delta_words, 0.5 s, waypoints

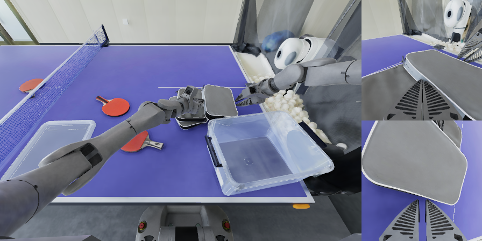R 332 565 636, -28 84 47, -19 -53 83, 15. L 126 555 637, 56 46 69, 77 1 -63, 0. Base. Head 0 48. Camera 651, 0 75 66, 100 0 0

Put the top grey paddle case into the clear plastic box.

R left 6 up 57 near 9 open 32 L left 3 down 1 tipaway 0 B500500500 E500499
